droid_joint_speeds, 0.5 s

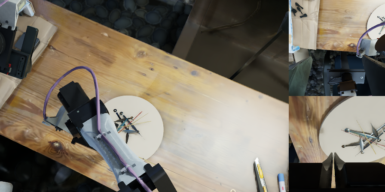R joints 55 115 87 -58 0 -33, 225 56 62, 4 5 -100, 100 -4 4, 2. L joints 12 85 111 -88 5 10, 271 279 327, 49 2 -87, 2 -100 -1, 87. Camera 20 -113 1111, 33 12 -94, 35 -94 0

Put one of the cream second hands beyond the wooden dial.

[-0.18, -0.06, -0.09, 0.03, -0.02, 1.88, 0.99, 0.00, 0.00, 0.00, 0.00, 0.00, 0.00, 0.00]
